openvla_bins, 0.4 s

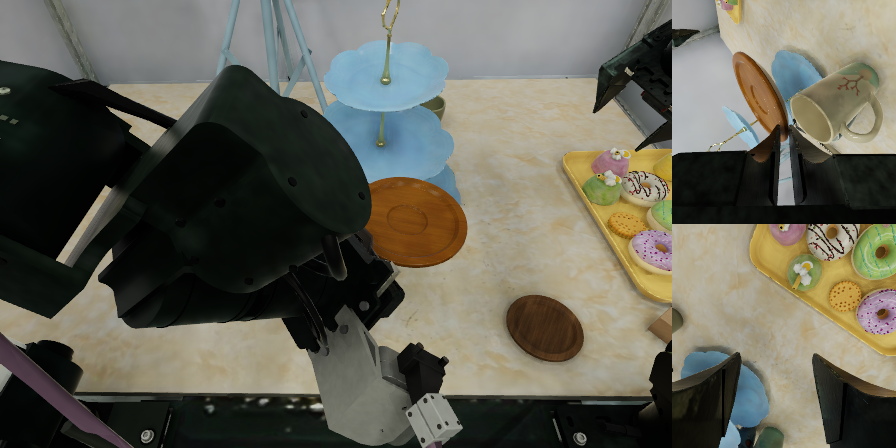R 372 -132 531, 24 28 93, 49 79 -37, 68. L 21 15 349, 65 11 75, -55 75 37, 8. Camera 477, -2 -68 -74

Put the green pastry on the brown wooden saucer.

143 132 148 103 138 155 189 147 160 141 128 130 127 0
